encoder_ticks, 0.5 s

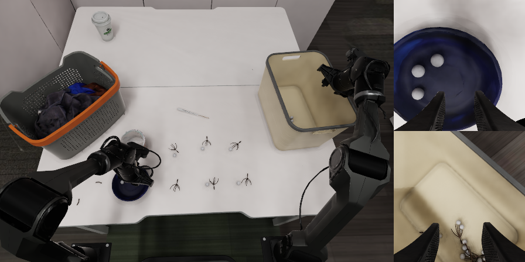R joints -21 119 -119 -2 65 21, 494 -500 256, 46 -18 -87, -64 -75 -18, 39. L joints -26 103 -50 -1 45 1, 244 182 57, -4 2 -100, -45 -89 0, 28. Camera -2 -2 866, 48 -5 -88, -3 -100 3
1805,3400,695,2028,2783,2289,39,1748,3218,1481,2040,2563,2057,28

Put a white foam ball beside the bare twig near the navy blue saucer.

1805,3400,695,2028,2783,2289,40,1875,3188,1537,2036,2521,2061,28
